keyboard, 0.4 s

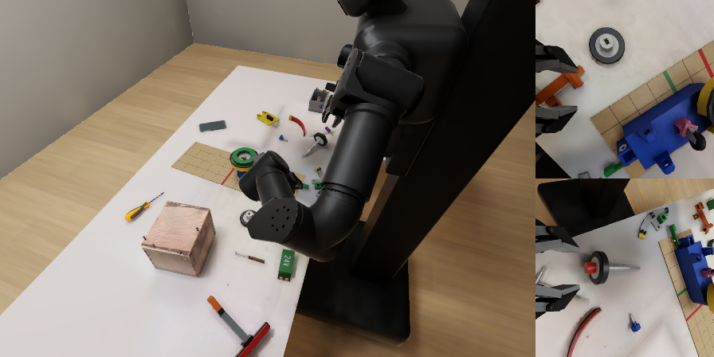R 288 750 1061, -34 86 -39, -69 6 72, 47. L 33 763 587, -3 97 22, 84 -10 54, 47. Camera 851, 0 73 68, 100 0 0

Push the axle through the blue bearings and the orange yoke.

L> d12 f4 s16 k4 q16 l1 x1
